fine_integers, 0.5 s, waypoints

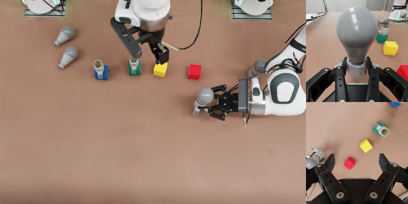R 457 20 331, 0 0 -100, -83 -56 0, 85. L 552 216 118, -11 -95 -28, -99 12 -1, 46. Camera 859 22 1042, -31 0 -95, 0 100 1
45668,1956,33125,27711,-14721,21,8465,55226,21569,11753,13111,-14861,9880,4566

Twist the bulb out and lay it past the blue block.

45669,1958,33129,27718,-14724,17,8473,45645,1931,17353,13822,-14532,10198,587
